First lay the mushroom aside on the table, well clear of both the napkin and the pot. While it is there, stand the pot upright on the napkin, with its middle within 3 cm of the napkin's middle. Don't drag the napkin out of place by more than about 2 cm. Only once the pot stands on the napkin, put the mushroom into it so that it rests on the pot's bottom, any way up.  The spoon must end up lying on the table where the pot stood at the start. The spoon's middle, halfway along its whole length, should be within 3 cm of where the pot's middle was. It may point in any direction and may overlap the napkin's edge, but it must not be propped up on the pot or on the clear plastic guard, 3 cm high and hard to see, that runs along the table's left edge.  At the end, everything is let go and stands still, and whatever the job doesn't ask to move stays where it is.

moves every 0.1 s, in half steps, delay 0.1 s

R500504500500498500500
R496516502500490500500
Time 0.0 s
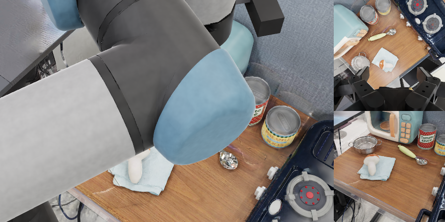C560 R508635338502600502521501402085

R493536507500476500500
R487560509498460500500
R479586514498444500500
R471608515498430500500
R463628514496418500500
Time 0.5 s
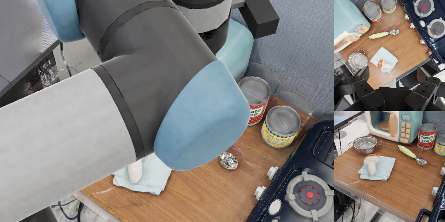C560 R507641339502600502535501406085

R453644513496408502500
R444654508496400502500
R436660502496396502500
R427662497496392502500
R421660492496394502500
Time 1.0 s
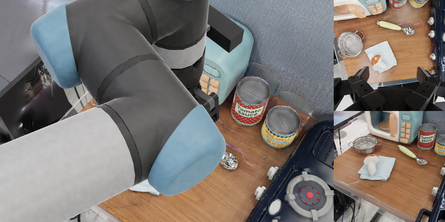C560 R501661341501600501574500433085

R418652486498396502500
R418642480498402502500
R421626478498410502500
R429610477498422502500
R440588478498436502500
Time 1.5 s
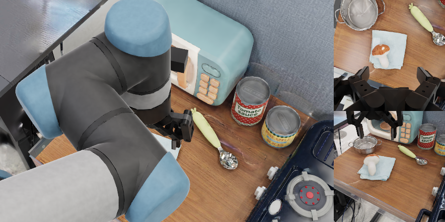C560 R490683339501600501598500479085

R454566480498454500500
R466544485498470500500
R479528490498482500500
R487516493498490502500
R491510495
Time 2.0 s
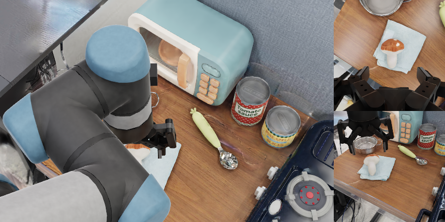C560 R484691337501600500600499502085

R494508497
R494506497
R494506497
R496504496
R498502498
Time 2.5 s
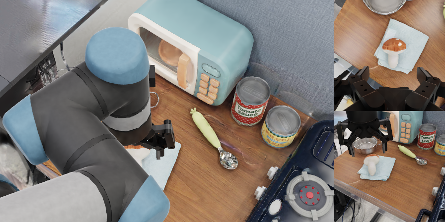C560 R483692337500600500600500504085

hold
hold
hold
hold
R502510504502502498469
R505520508502502498469
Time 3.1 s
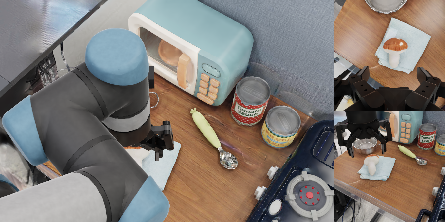C560 R483693336499600500600501504085

R507528509502502498469
R505526510
R505528508500502498474
R503526506500500498488
R502528504500500498492
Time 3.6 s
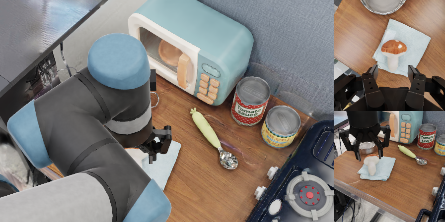C560 R484696338500600500600500503054

R502526504500500500492
R500526502
R500522502
R500520502
R500516502
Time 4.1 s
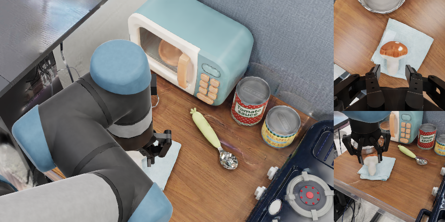C560 R484700338500600500600500503046

R502514502
R502514502
R500512502
R500512500
R500512500
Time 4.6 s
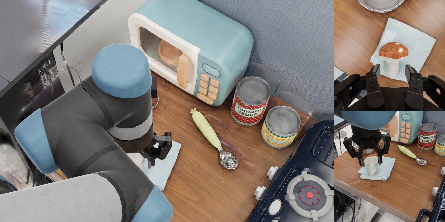C560 R484702338500600500600500503046

R500512500
R500510500
R500510502
R500508502
R502508502
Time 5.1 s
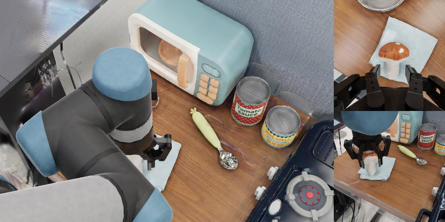C560 R484704338500600500600500503046

R500508500
R500508500
R500508500
R500508500
R502508502
